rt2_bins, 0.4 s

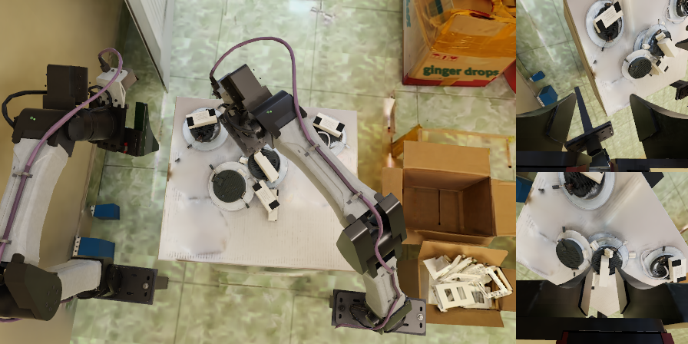R 333 16 141, 23 29 -93, 72 -69 -4, 36. L 294 251 185, 39 -42 -82, -24 -91 35, 86. Camera 31 -28 1037, 25 3 -97, 11 -99 0

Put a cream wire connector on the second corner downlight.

0 127 128 121 127 129 128 151 128 128 128 128 128 128 0
